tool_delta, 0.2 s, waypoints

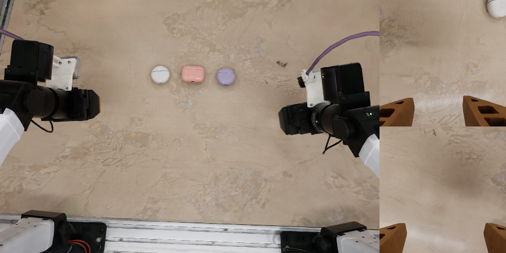R 264 695 259, -8 91 41, 98 -1 20, 68. L -231 675 269, 21 93 31, 98 -21 -2, 39. Camera 802, 1 95 31, 100 -1 0

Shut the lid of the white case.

R506495490503506495501 L500500500500500500501
